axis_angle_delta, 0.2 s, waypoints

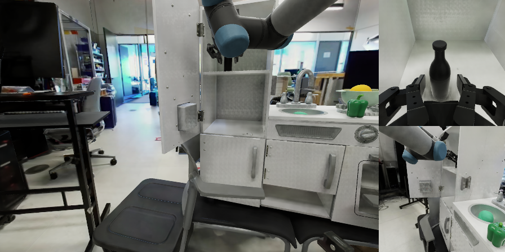R 889 15 203, 68 -54 -50, -62 -79 1, 50. Camera 204 405 133, 92 -30 -25, -31 -95 -2

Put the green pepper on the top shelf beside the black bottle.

position: -5.1 3.7 4.1; rotation: 0.07 -0.99 -0.08 0.1; gripper: 8.0
